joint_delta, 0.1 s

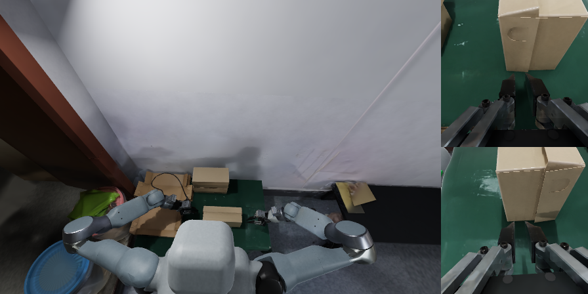R joints -113 -22 34 104 53 26 -41, 308 -223 63, -1 76 -65, 100 1 0, 14. L joints -8 -19 71 -107 -44 2 43, 355 103 61, 0 -76 -65, -100 0 0, 13. Camera -42 -33 1224, 63 0 -77, 3 -100 2

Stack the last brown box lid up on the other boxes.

R496507509500497495499500 L500500500500500500500501
